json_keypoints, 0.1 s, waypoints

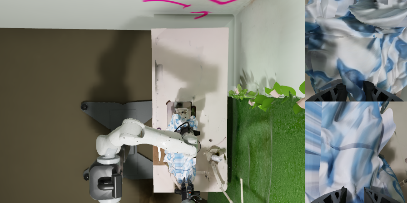R 455 -37 376, 4 60 -80, 99 -10 -2, 14. L 456 289 381, 2 27 -96, -100 2 -2, 15. Camera 262 484 1988, 0 -3 -100, 100 -2 0
{"right": {"points": [449.8, -110.0, 471.2, 437.7, -35.8, 376.1, 471.6, -39.1, 375.3]}, "left": {"points": [453.1, 256.5, 496.6, 438.3, 289.5, 380.9, 473.0, 288.8, 381.4]}}

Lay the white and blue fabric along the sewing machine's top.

{"right": {"points": [449.6, -109.2, 431.8, 444.8, -36.4, 336.0, 464.7, -38.5, 335.5]}, "left": {"points": [453.1, 256.4, 466.6, 445.7, 289.5, 351.0, 465.6, 288.9, 351.3]}}
